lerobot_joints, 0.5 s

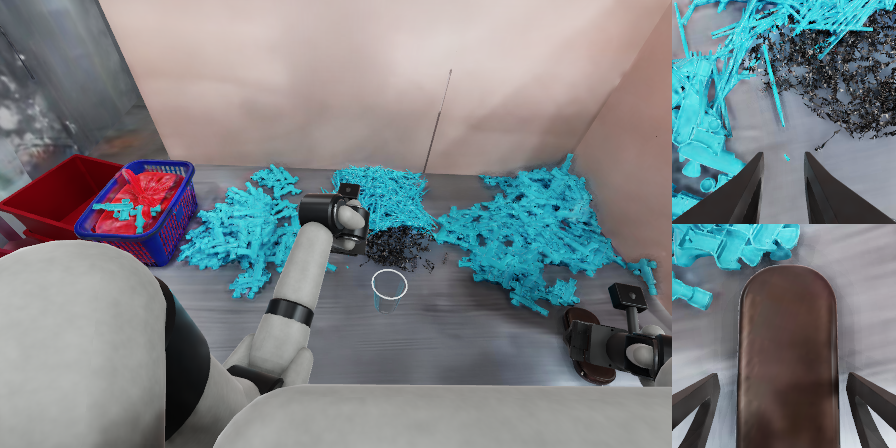R joints 37 17 40 -134 5 67 -29, 345 -428 28, 53 -12 -84, -23 -97 -1, 81. L joints 2 -3 -17 -107 13 76 17, 547 38 78, 48 -14 -86, -21 -98 4, 25. Torso joints 599. Base. Camera 64 59 642, 69 0 -72, 1 -100 0
{"right_j1.pos": 37.1, "right_j2.pos": 17.1, "right_j3.pos": 39.6, "right_j4.pos": -134.4, "right_j5.pos": 4.7, "right_j6.pos": 66.7, "right_j7.pos": -28.9, "right_grip.pos": 90, "left_j1.pos": 2.3, "left_j2.pos": -3.3, "left_j3.pos": -17.3, "left_j4.pos": -106.6, "left_j5.pos": 13.1, "left_j6.pos": 75.7, "left_j7.pos": 16.7, "left_grip.pos": 28, "t1.pos": 599.2, "forward.pos": 0.0, "left.pos": 0.0, "turn_left.pos": 0.0}

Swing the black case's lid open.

{"right_j1.pos": 37.3, "right_j2.pos": 17.1, "right_j3.pos": 39.8, "right_j4.pos": -134.5, "right_j5.pos": 4.8, "right_j6.pos": 66.4, "right_j7.pos": -29.0, "right_grip.pos": 73, "left_j1.pos": 2.3, "left_j2.pos": -3.3, "left_j3.pos": -17.3, "left_j4.pos": -106.6, "left_j5.pos": 13.1, "left_j6.pos": 75.7, "left_j7.pos": 16.7, "left_grip.pos": 27, "t1.pos": 599.2, "forward.pos": 0.0, "left.pos": 0.0, "turn_left.pos": 0.0}
